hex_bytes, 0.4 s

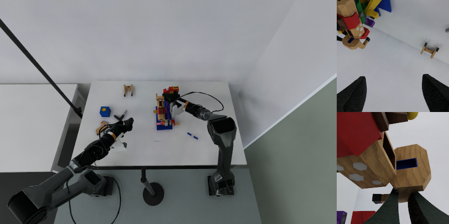R -7 815 574, -86 6 51, -1 -99 10, 15. L -198 764 383, 30 48 82, -86 51 2, 65. Camera 980, 1 87 50, 100 -1 0

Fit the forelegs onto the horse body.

8017F2805800800800FFF8008008008008008004D9
